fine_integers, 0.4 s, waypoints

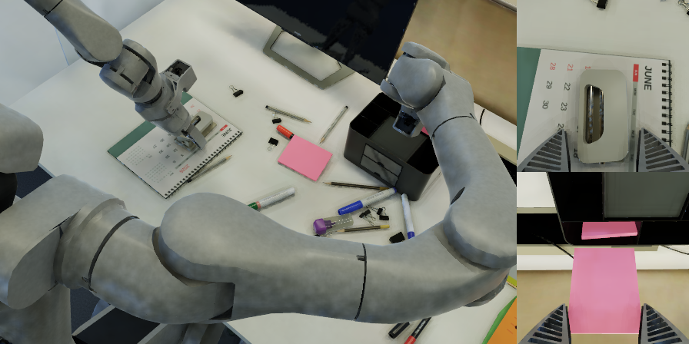R 717 -355 211, 70 -15 -70, 20 98 0, 72. L 484 132 28, 34 -4 -94, -11 -99 0, 71. Camera -159 -395 1074, 50 27 -82, 48 -88 1
71695,-35484,21131,2401,23304,-1023,7163,48405,13239,2782,30692,-1640,5470,7054

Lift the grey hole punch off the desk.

72577,-35736,19197,2290,23310,-982,6072,48538,13201,2820,30700,-1604,5516,3186
